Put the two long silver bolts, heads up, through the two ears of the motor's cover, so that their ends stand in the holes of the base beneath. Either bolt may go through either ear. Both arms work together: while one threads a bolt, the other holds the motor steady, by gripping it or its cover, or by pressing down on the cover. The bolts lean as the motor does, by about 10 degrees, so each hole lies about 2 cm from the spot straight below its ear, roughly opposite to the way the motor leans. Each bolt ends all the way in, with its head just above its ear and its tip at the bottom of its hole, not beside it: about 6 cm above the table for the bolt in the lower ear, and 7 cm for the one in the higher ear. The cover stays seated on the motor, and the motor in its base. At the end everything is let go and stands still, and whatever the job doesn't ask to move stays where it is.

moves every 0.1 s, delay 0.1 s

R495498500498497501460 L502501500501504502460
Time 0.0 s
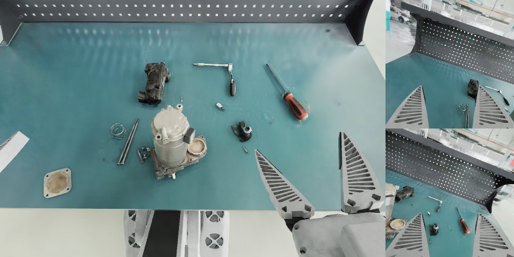C563 R543575285499526596593465510119e506544124 L412582281498537593595471514119e372526130

R490497501497493503460 L503502500501507505460
R485493503495489505460e535533508 L504506500502511508460
R480490504494487506460e546546518 L507507500502514510460
R475487505494485505465 L507508499502515511464e497491500
R476487505494484506489 L508508499502516511488e500495498
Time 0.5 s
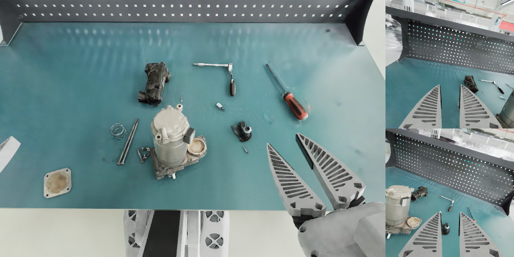C563 R536574284481535592592474529035e518557130 L413583282511534594598483495036e368521131

R477485506495484507500 L504509499502515511500
R477483508495485506500 L505508500503515511500
R477486507494485506500 L507507500503516511500e496503505
R478486506494485506500 L507507500503516511500e499507504
R480487506494485506500e561503559 L504506502503515511500
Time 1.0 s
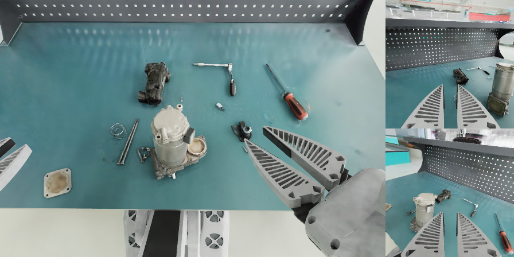C563 R523570285452542577582491556029e544578160 L417586283531533589594503466030e366520133

R480488506494485506500e556495553 L505506502503515511500
R482494508493486504500 L507505502503516511500e492507512
R478496508493485505500 L507505501503516512500e494509512
R473504511494487505500 L504504503504513510500
R473511515496490504500 L505504502503513509500
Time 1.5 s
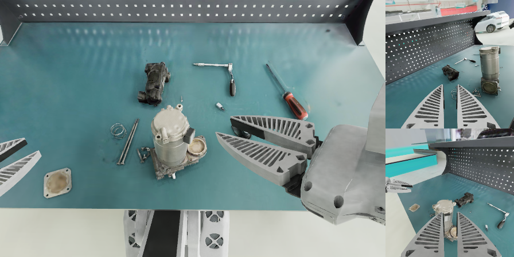C563 R509567286429544555564508576029e566577184 L419589284547537580579523443030e363522139

R477510513497492503500e511494516 L504503502502510507500
R482509511498494502500e513493511 L506503502503512508500e492504515
R486511512498495501500 L507505501503515511500e490504519
R491506507499497501500 L505504503504516512500
R498500504 L507505502504516511500
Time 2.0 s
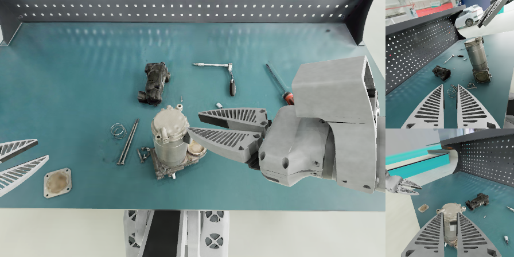C563 R499573291421543543554516583029e569575192 L422591285559542569559537428030e358523148

Re512494496 L507505502504516511500
Re515492495 L507505502504516511500
R504502501 L507505502504516511500
R502501500 L507506502503517512500
L507507501503517512500
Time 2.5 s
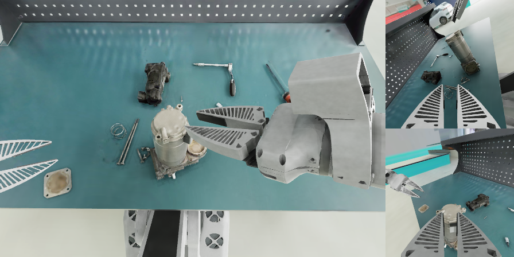C563 R498573292420543543553516583029e573573192 L425594287567551554528550418030e352520162

Re509494496 L507507502504516511500
Re511493496 L507507501503516511500
R503502501 L507507501503517512500
L507507501504517512500
L507507501504517511500
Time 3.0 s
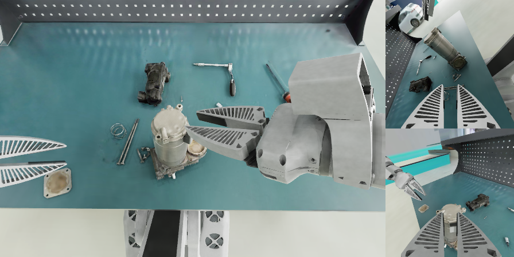C563 R498573292420543543553516583029e576571191 L430597288569562537493557418030e349515179

L506508501503516511500
Re508494497 L505508502503516512500e503487535
Re509493496 L506508501503517512500e505484536
R502502501 L505501509506517512500
L504502509506517512500
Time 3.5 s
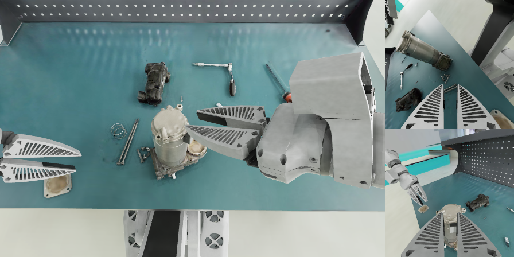C563 R498572292420543543553516583029e578569190 L434603286564574520460555427030e350509197

L505495515508517512500
L506492518509519512500e501535524
Re508494496 L509492519509521513500e504544527
Re510492496 L515491520509521511500e508538533
R501502500 L516490521509518509500
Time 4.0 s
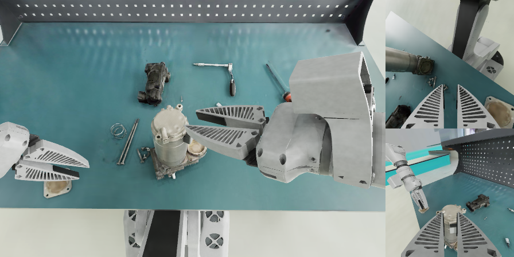C563 R498572292420542543553516583029e579568189 L436610285551586506430546445030e351518209

L511496515507516510500
L510501508505516510500
L508500510506516510500
Re508493496 L505498514507516510500
Re510492496 L506497514507516510500
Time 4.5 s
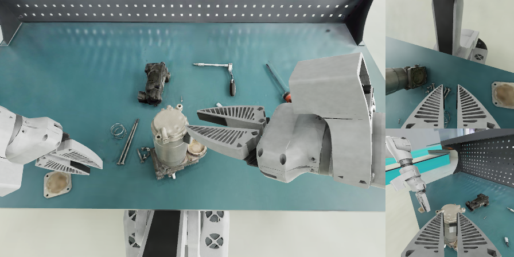C563 R498572292420542543553516583029e581567189 L443613286535594499410534472030e357521226

R503502501 L506497514507516511500
R502501500 L506497514506517511500e518473538
L507496515506517510500
L508497516507516510500
Re507493497 L508501510506516510500
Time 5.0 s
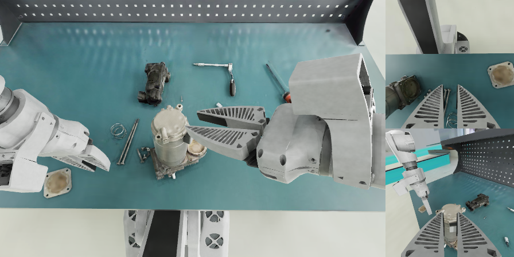C563 R498573292421543543553516583029e583565187 L446618286514599498401514505030e367511245

Re508492497 L507505510505513508500
R501502501 L505509508503509505500e519490519
L503512503501506504500e515492514
L503507506502503502500
L502507503
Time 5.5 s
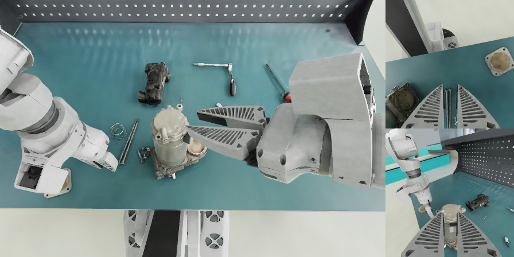C563 R498573292421543543553515583029e585563187 L449622288504600500402504520030e375506254

Re506494498 L500508500e505491504
Re506493497 L500508499e506487506
R502502500 L501500508
L501502506
L500505502
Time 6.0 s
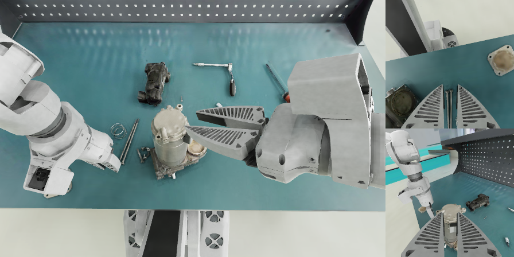C563 R498573292420543543553516583029e586562186 L449626288504600501402504520030e378503256

L500506500e507488505
L500504499e508484506
L501495509
Re504496498 L501497505
Re503496499
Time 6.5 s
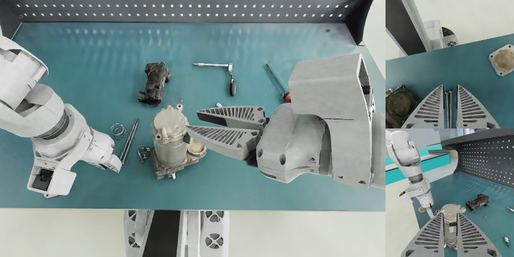C563 R498573292420543543553516583029e587561186 L449627288504600501402504520030e380500257

hold
hold
hold
R499501501500500500470 L500502501500500500488
R497503502500500500470 L499504502500500500488
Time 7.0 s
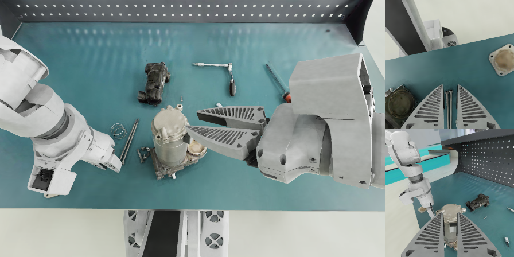C563 R498573292420543543553516583019e587561186 L449627288504600501402504520026e380500257

R495504502500500500491 L499505502500500500494
R496503502 L499505500e506492504
R496502502 L499505500e507490504
R496503503 L501500507
R496503503 L500502505
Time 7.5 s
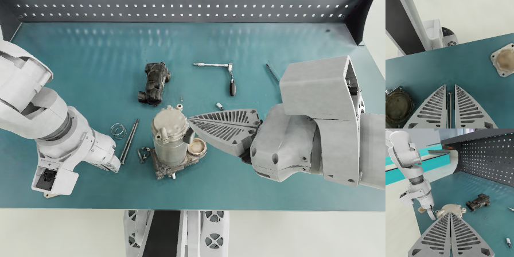C563 R497574292420543543553516583000e587561186 L449630289504600501402504520017e382498259

R497502503 L499504502
R496503503 L499505500
R496503503 L499505499e506495503
R496503503e502498501 L499506500e507494504
R497503503e502498501 L501501505
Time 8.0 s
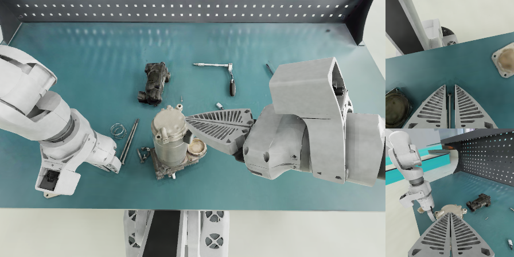C563 R495575294421543543553516583000e586562187 L448632289504600500402504520017e383498259

R496504501 L500503503
R495504501 L500504501
R495503502 L500505500
R496502502 L500505499
R496502503 L499504499
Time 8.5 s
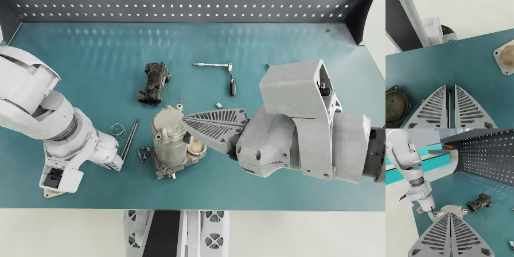C563 R493577294420543543553516583000e586562188 L449633290504600501402504520017e384497260

R496503503 L499502499
R496503503 Le504496502
R496503503 Le504495502
R497503503 L502498502
R497503503
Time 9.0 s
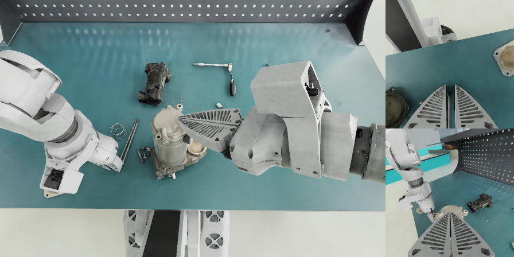C563 R492578295420543543553516583000e586562189 L448634290504600501402504520017e385497261

R496503503
R496503503
R497503503
R497504502
R497503501
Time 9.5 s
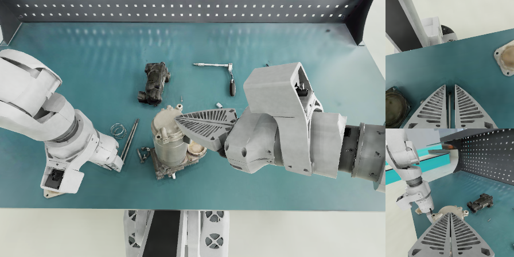C563 R490580296420543543553516583000e585563190 L449634290504600501402504520017e385497261

R498502501
R499502501
R499503501
R499503500
R499503499
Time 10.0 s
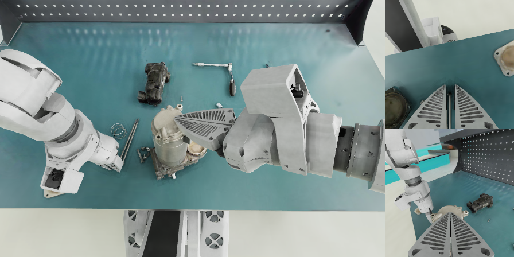C563 R490580297421543543554515583000e585563190 L449634290504600501402504520017e385497261

R499504498
R498504498
R500500500
hold
hold
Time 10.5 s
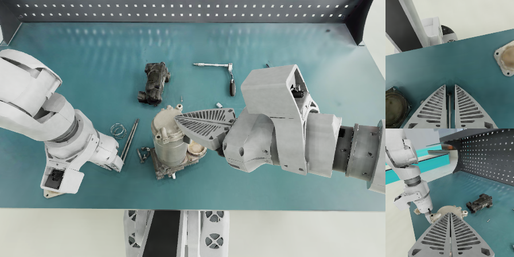C563 R490580297421542544554515583000e585563189 L449634290504600501402504520017e385497261

R499501498
R499501498
R499501498
R499501499
L500500502
L501501504
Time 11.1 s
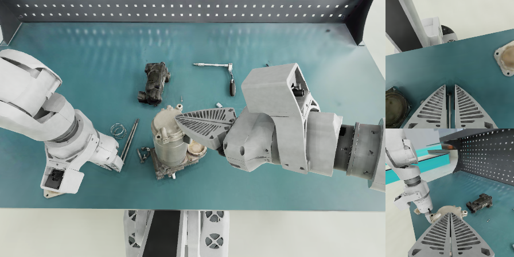C563 R490580297421543543554515583000e585563190 L449634290504600501402504520017e385497261

L501501503
L501501502
L501501503
L501501502
L501501501
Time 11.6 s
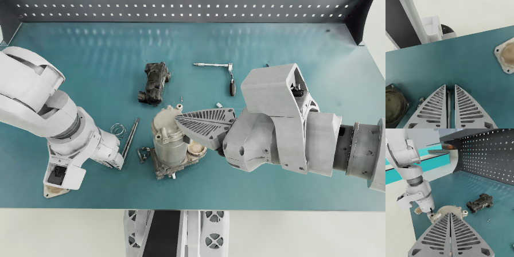C563 R490581297421543543553515583000e585563190 L449635292504600501402504520017e387497261

L501502500
L501502500
hold
L501501501
L500502501
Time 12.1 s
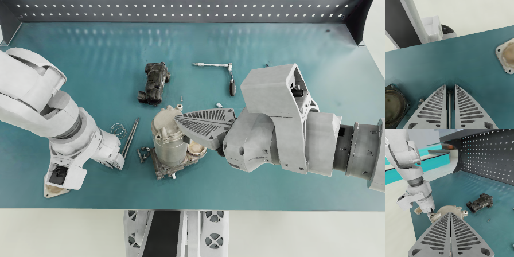C563 R490581297421543543553515583000e585563190 L449635292504600501402504520017e387497262

L500502501
L500502501
L500500500
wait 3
L499500501500500500483
L500500501500500500483
L500500501500500500491
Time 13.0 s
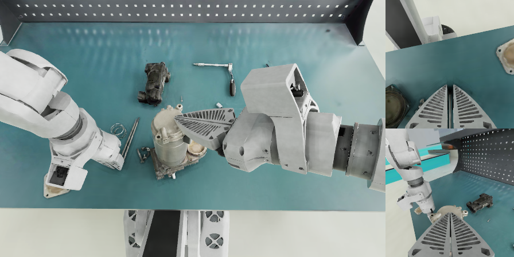C563 R490581297421543543553515583000e585563190 L449636291504600501402504520010e387497261

L500500500500500500491
L500500500500500500491
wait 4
R499501500 L500487500
R499502499 L500474500
R500502499 L503465502498497498491
L504463502495494496491
L503469504495494496491
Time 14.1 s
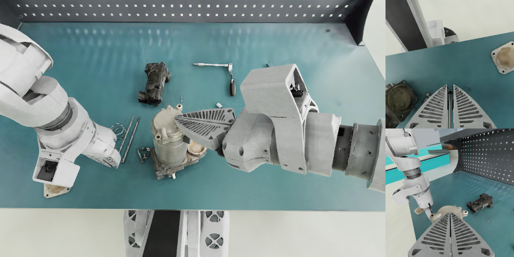C563 R490581297420542543553515583000e585563190 L450626291506600498402507517010e385493260

L504471504494491495491
L507469502491488493491
L507467504490487491491
L507467505489487491491
L506468504489486492491e501489498
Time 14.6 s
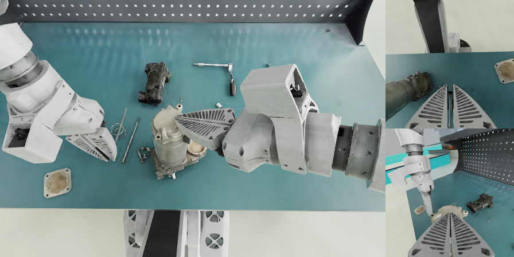C563 R490581297420542543553515583000e585563190 L453610291521597484402520495010e383487258

L507468504490486492491e501488498
L508467505490487492491
L508467505490487492491
L507469503490487492491
L506470502489487491491
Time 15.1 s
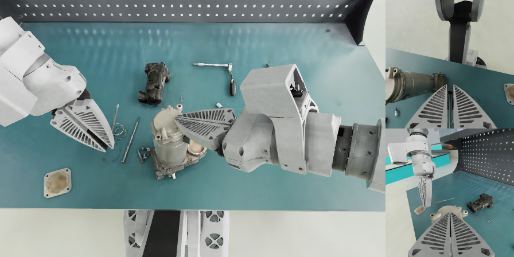C563 R490581297420542543553515583000e585563190 L458594292540587472411531467010e382484256

L506470502489487491491e499493497
L507471502489486492491e499492497
L510466506490487492491
L507469504489487492491
L506472503489486492491
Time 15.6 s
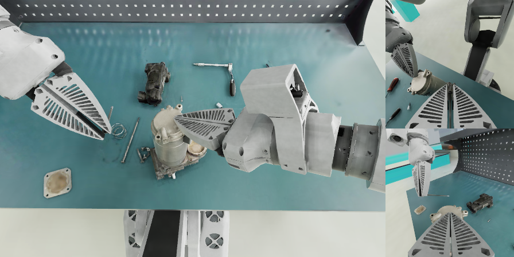C563 R490581297420542543553515583000e585563190 L462579293560573467427533440010e380482254

L507472502489486492491
L508472501488487492491e492495491
L508472501488487492491e492495491
L509470503489487491491
L509470503489487491491
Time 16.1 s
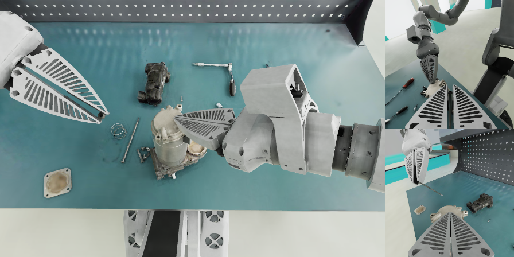C563 R490581297420542543553515583000e585563190 L465566293578555470449527418010e374481249

L508473502488487492491
L508472502488487491491
L508472502488486491491
L508472502488486491491
L509471502489487491491
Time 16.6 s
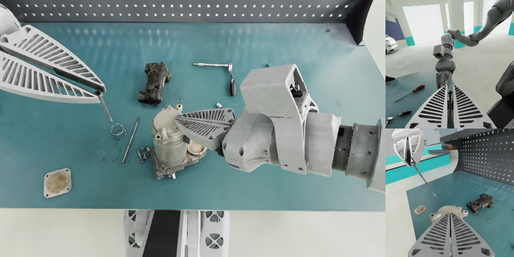C563 R490581297420542543553515583000e585563190 L470551293592535482476512404010e365482240

L509471503488487491491
L508471502488487491491
L508472502488487491491
L511473503489487491491
L514475504489487491491
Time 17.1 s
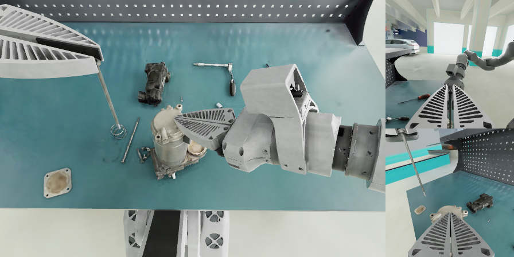C563 R490581297420542543553515583000e585563190 L475539293598518499500492400010e358484230

L518489505493491495491
L519502505497495498491
L518506504499497499491
L515506503e508493513
L512505502499499500491e508492513
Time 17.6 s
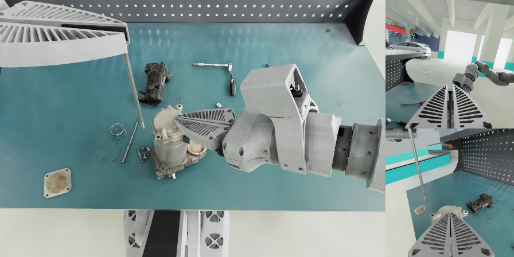C563 R490581297420542543553515583000e585563190 L483539295599513508510484402010e357485228

L509501503
L506501501501499500491
L504504501
L502506500500499500491
L501506500
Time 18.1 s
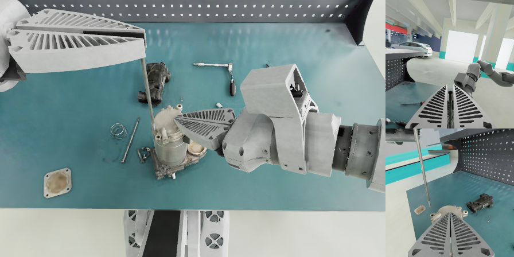C563 R490581297420542543553515583000e585563190 L486540296599513510512485402010e359483231

L502505499500498500491e503495503
L502505499e504494504
L503498501
L502499501
hold
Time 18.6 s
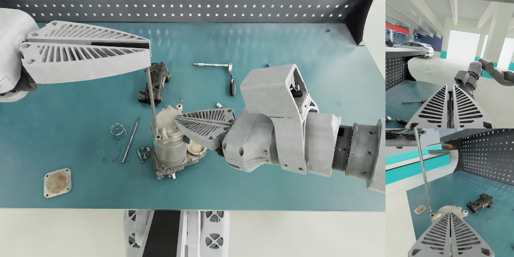C563 R490581297420542543553515583000e585563190 L487543296598514511513485402010e360482232

hold
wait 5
L500502500
L500504500
L500505499
L500505499
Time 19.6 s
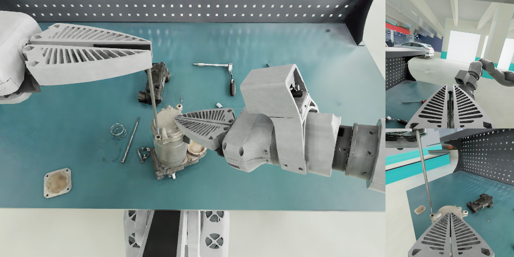C563 R490581297420542543553515583000e585563190 L487543296598513512514485402010e360482233

L500505499
L499506499
L499505499e504497504
L499505499e504496505
L500502500
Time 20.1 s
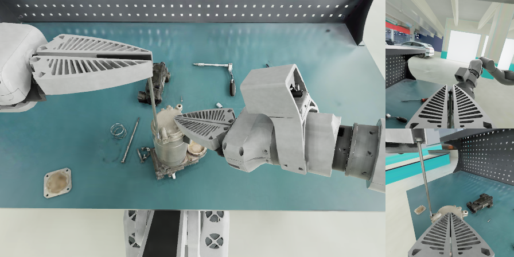C563 R490581297420542543553515583000e585563190 L487546295598513511514484402010e361483234

L500502500
L500504500
L500505499
L499504499
L499502500
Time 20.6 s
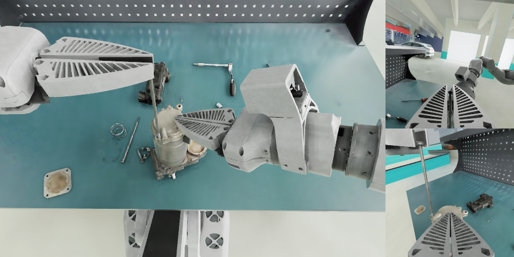C563 R490581297420542543553515583000e585563190 L487547295598513512514485402010e361483235

hold
hold
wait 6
L500507498
L500513497
L499517498
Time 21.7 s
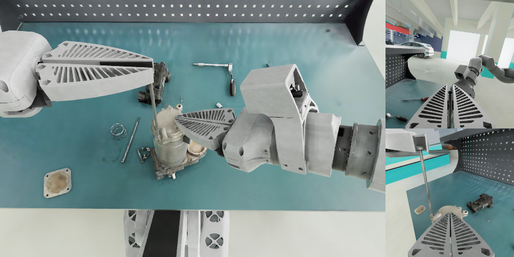C563 R490581297420542543553515583000e585563190 L487549295598513511513485402010e361484236

L499518498
L499518498
L499518498
L499518498
L499518498
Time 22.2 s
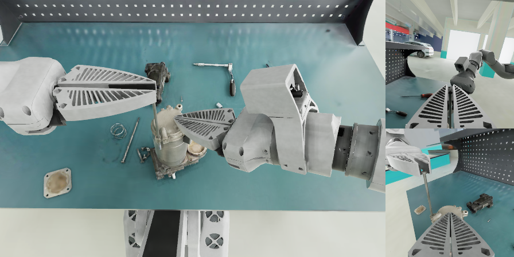C563 R490581297420542543553515583000e585563190 L486558293598513511513485402010e363488239

L499511499
L500509499
L500510500
L499511500
L499507500
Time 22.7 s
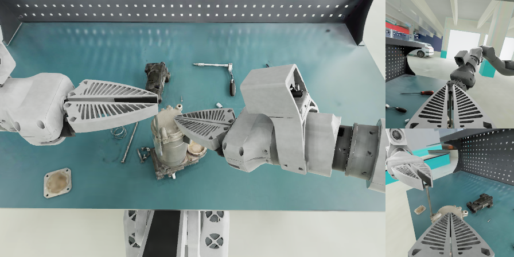C563 R490581297420542543553515583000e585563190 L486564292598513511513485402010e364491241

L500505500
L500505500
L500505500
L500505500
L500505500
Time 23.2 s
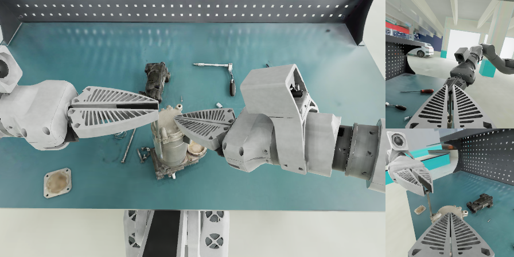C563 R490581297420542543553515583000e585563190 L486566292598513511513485402010e364493242

L500505501
L500503501
hold
hold
hold
